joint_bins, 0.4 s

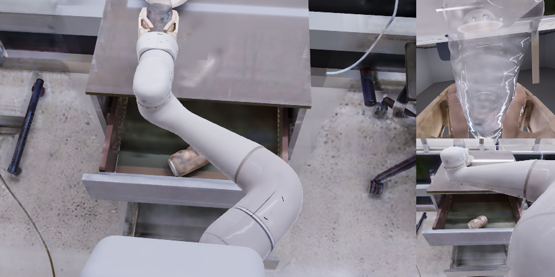R joints 33 17 18 84 -95 45 -76, 801 129 175, 98 11 -14, -9 99 12, 58. Camera -53 -69 1121, 48 4 -88, 9 -100 0

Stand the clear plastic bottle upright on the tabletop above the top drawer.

125 157 141 137 20 168 197 26
